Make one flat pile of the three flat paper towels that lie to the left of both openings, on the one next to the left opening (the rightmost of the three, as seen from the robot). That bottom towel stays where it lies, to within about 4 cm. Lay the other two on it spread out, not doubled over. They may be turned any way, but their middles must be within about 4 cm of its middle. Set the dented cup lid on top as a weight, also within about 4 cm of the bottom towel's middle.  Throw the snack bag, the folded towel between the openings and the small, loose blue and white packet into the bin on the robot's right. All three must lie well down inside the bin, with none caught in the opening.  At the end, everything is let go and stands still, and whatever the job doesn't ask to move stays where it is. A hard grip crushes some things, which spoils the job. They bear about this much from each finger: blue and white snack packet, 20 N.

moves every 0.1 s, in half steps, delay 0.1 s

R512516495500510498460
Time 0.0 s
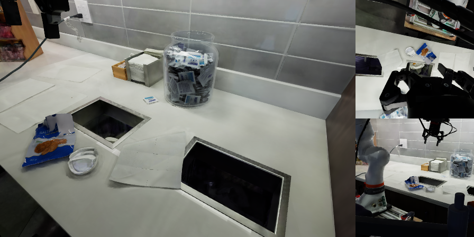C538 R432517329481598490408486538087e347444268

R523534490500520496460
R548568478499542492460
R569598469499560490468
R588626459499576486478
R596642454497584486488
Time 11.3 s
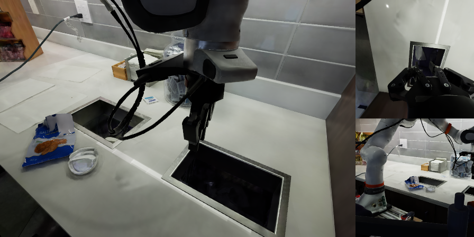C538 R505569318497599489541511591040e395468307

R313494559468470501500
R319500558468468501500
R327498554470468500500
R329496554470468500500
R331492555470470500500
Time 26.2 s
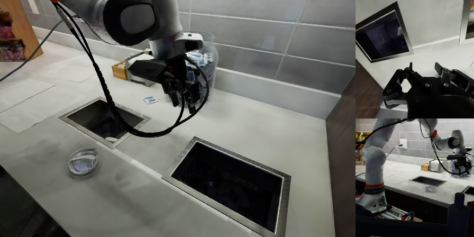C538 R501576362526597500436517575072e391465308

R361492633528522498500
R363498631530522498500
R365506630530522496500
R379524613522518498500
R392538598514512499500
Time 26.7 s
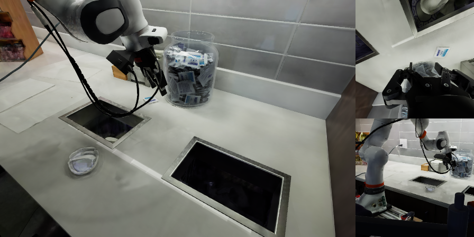C538 R475577395528595516445503584072e382462314

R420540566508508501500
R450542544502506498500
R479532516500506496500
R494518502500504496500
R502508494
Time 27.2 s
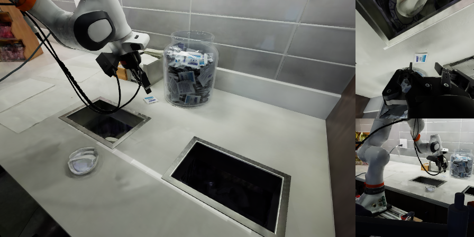C538 R464583405527595518447499585072e379464319

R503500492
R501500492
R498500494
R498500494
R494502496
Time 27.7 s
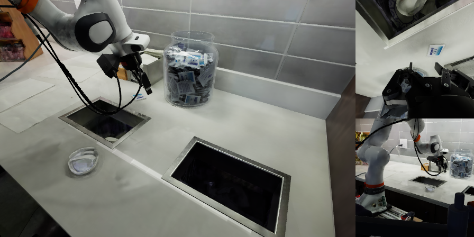C538 R465584405528594518448499585072e380464319

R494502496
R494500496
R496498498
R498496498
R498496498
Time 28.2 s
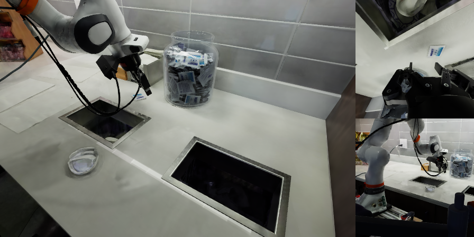C538 R465584405529594518448500585072e379464320

R498496498
R475496512493500509500
R452498528489500517500
R432514543482498529500
R425526558481498535500
R452546550486498529500
R483568541490498521500
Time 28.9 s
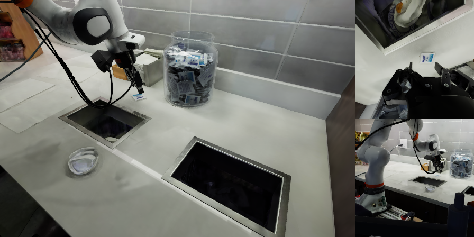C538 R455585408519598511448501585072e379465321

R504576526493498513500
R512576521495498512500
R511552519497498510500
R511530519499498508500
R511514519502498506500
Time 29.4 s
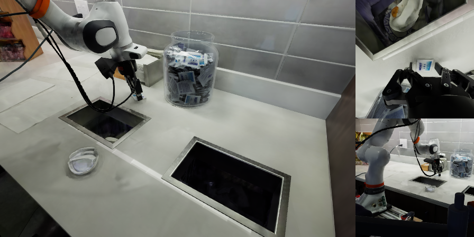C538 R453595410514599506448502585072e382471326

R509508517502498506500
R507508515502498506471
R507508513502498506471
R505510510500498506473
R504508506500498506483
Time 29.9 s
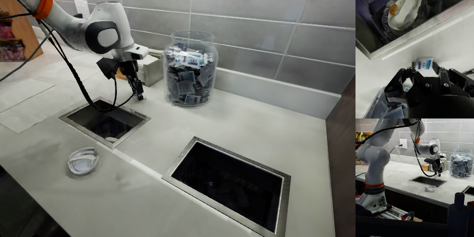C538 R454596412514599507448501585055e382472327

R500506504500498504492
R498506502500498502494
R496506500500500502495
R494506498500500502495
R494506498
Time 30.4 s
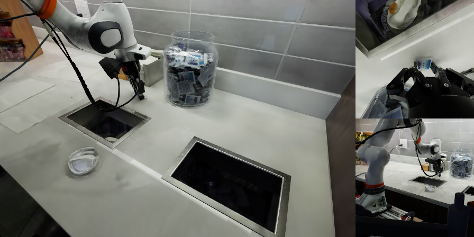C538 R455596413512599508447500585048e383473327

R494506498
R494506498
R494506498
R494506498
R494506498
R494506498
R494506498
R494506498
R494506498
R494506498
R494506498
R494506498
R494506498
R494506498
R494506498
R494506498
R493476493
R491446489
R522434446
R558422404
R595426363
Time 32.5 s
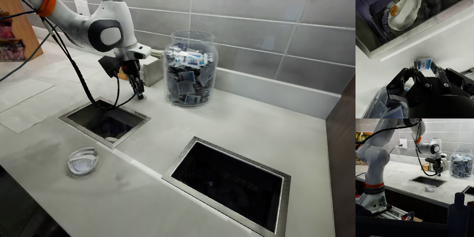C538 R456594411510599507447499585048e384472326

R612436336
R613450325
R604458326
R596464331
R594464335
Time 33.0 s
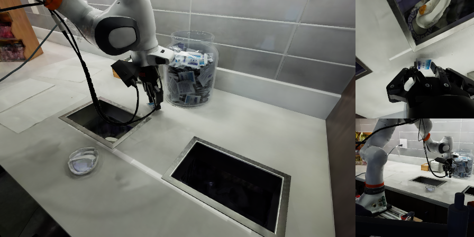C538 R480590379509599507447499585048e390468314

R593466337500500494490
R593466337500500494490
R595466337500500494490
R597468337500500494490
R601470340
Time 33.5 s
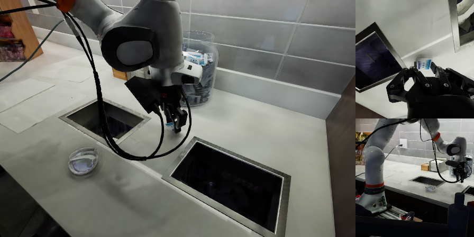C538 R496590351509599507447499585048e396468305

R607472342
R609484364
R610498384
R595508421
R582514452
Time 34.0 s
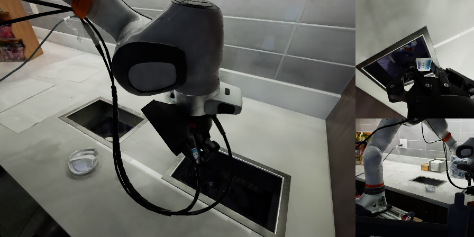C538 R512590323509599508448498585048e403471297

R560504479
R543490493
R530478498
R522470498
R518468495498500496518
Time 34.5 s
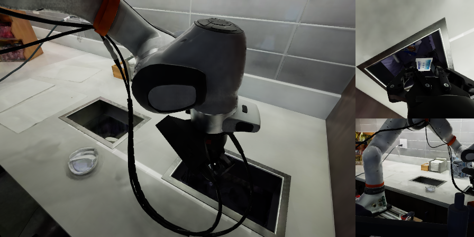C538 R519595320510599508447498585048e408477296

R514472495498500496518
R507482493498500498518
R498490494498500498509
R494496496
R492496497
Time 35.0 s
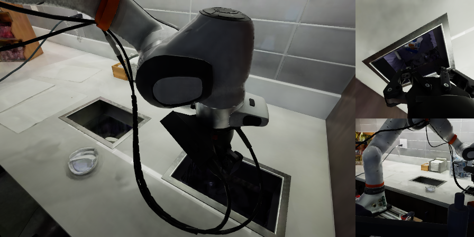C538 R522592319511599508447499585066e408477296

R492498499
R492498499
R492500499
R492500497
R494500498
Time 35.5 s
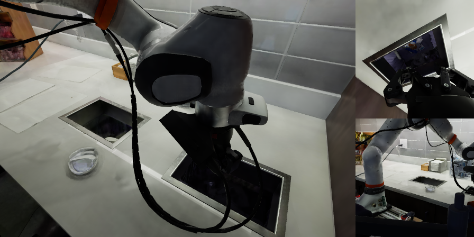C538 R522591319511599507447500585065e408476296

hold
hold
hold
R504502500
R504502500
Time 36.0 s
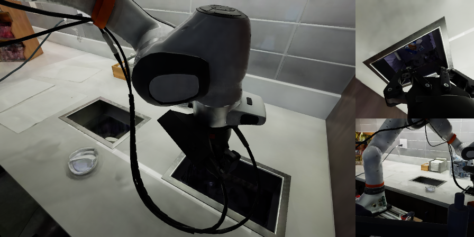C538 R521591319511599507447500585065e407476296

R506502500
R506502500
R504502500
hold
hold
hold
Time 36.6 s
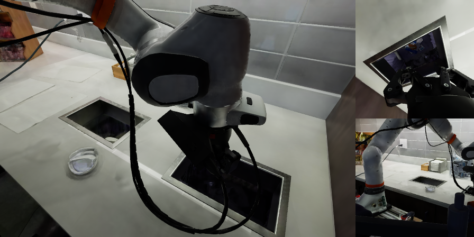C538 R521591319512599507447500585065e407475296

R487476507500498500462
R473450514500498502462
R429422532500494502465
R388400547498490504474
R343414560498486506484
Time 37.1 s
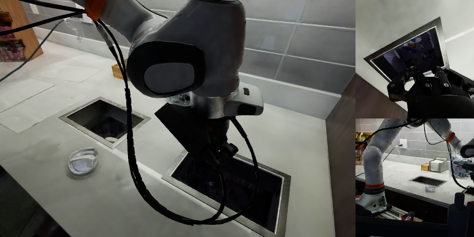C538 R517584323513599508444501583034e402470296

R312436567495486508494
R296464566495486508500
R294482564496486506500
R300490564498486504500
R304492562498486502500
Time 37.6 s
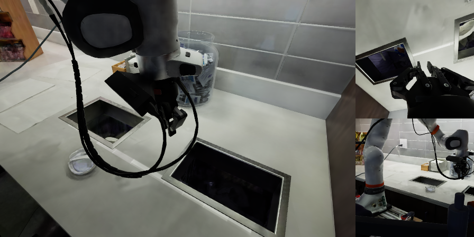C538 R488577337508599507435500576028e385457296

R310490563498486502500
R314486565498486500500
R316484565498486500500
R320484566498486500500
R322482566498486500500
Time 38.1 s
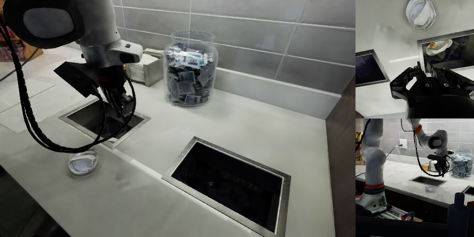C538 R449578354505600505425500566028e366448293

R326482566498486500500
R328484566498488498500
R332484567498488498500
R332484569498488498500
R336484569498486498500
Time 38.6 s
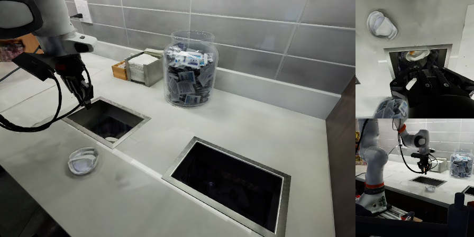C538 R418578367503600504418500557028e355445290

R336484571498486500500
R336484573498488500500
R336486573496488502500
R333486575496488504500
R331486575496488504500
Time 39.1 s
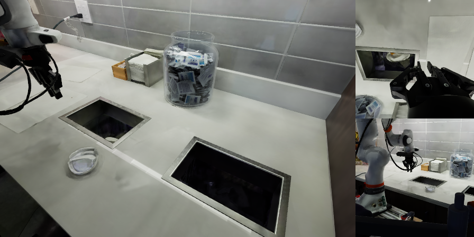C538 R385578381503600503411501546028e347445290

R331486579494488505500
R331490585494488505500
R330496591491488507500
R349512586491492507500
R365524581492496505500
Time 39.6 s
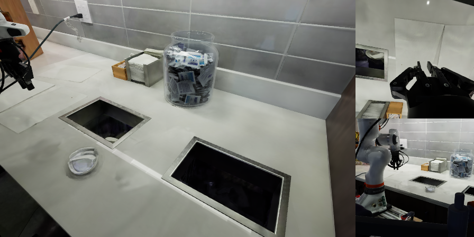C538 R353577393502600504406501535028e344445293

R402532568492502505500
R427534556492504503500
R460522543494506504500
R481510535496506504500
R492500527498506502500
